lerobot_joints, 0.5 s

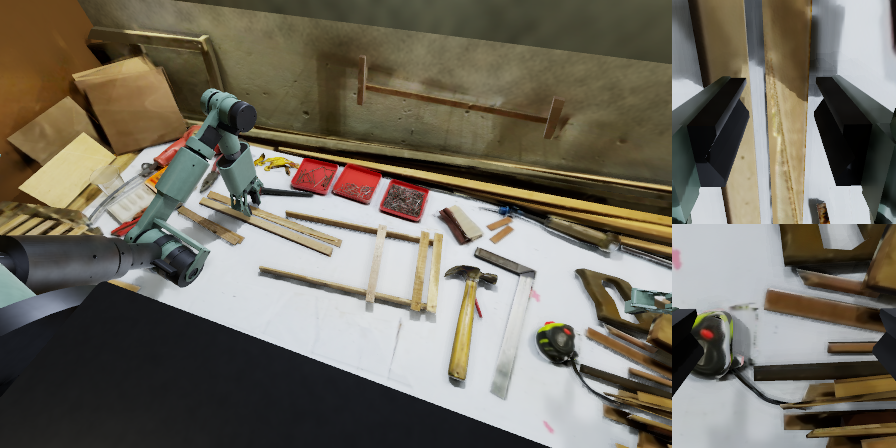R joints 115 -72 -64 -118 25 135 7, 493 -460 159, 24 0 -97, -5 -100 -2, 75. L joints 54 89 -93 -81 -11 115 -100, 574 452 30, 0 -1 -100, 100 -9 0, 34. Torso joints 597. Base. Head 20 54. Camera 103 21 744, 55 20 -81, 33 -94 -1
{"right_j1.pos": 115.4, "right_j2.pos": -72.3, "right_j3.pos": -63.5, "right_j4.pos": -117.6, "right_j5.pos": 24.9, "right_j6.pos": 134.7, "right_j7.pos": 7.0, "right_grip.pos": 100, "left_j1.pos": 53.8, "left_j2.pos": 88.8, "left_j3.pos": -93.5, "left_j4.pos": -81.3, "left_j5.pos": -11.2, "left_j6.pos": 115.0, "left_j7.pos": -100.1, "left_grip.pos": 45, "t1.pos": 597.0, "forward.pos": 0.0, "left.pos": 0.0, "turn_left.pos": 0.0, "pan.pos": 19.9, "tilt.pos": 54.0}

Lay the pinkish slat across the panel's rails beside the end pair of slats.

{"right_j1.pos": 115.4, "right_j2.pos": -72.3, "right_j3.pos": -63.5, "right_j4.pos": -117.6, "right_j5.pos": 24.9, "right_j6.pos": 134.7, "right_j7.pos": 7.0, "right_grip.pos": 100, "left_j1.pos": 58.9, "left_j2.pos": 84.4, "left_j3.pos": -96.1, "left_j4.pos": -93.8, "left_j5.pos": -14.9, "left_j6.pos": 122.5, "left_j7.pos": -94.1, "left_grip.pos": 46, "t1.pos": 597.0, "forward.pos": 0.0, "left.pos": 0.0, "turn_left.pos": 0.0, "pan.pos": 19.8, "tilt.pos": 54.0}
